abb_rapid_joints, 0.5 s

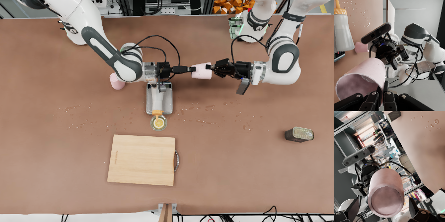R joints 17 35 33 -112 120 127 -40, 383 136 256, -4 100 -1, -49 -3 -87, 82. L joints 24 8 -34 -140 -81 98 54, 390 193 283, -19 -98 -11, 1 -11 99, 5. Camera 853 25 1063, -32 -2 -95, 0 100 -2
T_ROB_R: MoveAbsJ [16.8,34.9,33.1,-111.6,119.5,126.6,-39.7], vmax, fine, tool0;
T_ROB_R: g_MoveTo 82.3;
T_ROB_L: MoveAbsJ [24.2,8.4,-34.2,-140.0,-81.5,98.4,53.7], vmax, fine, tool0;
T_ROB_L: g_MoveTo 5.4;

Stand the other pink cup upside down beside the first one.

T_ROB_R: MoveAbsJ [17.7,37.6,33.2,-109.1,120.8,127.5,-40.7], vmax, fine, tool0;
T_ROB_R: g_MoveTo 41.9;
T_ROB_L: g_MoveTo 0.2;
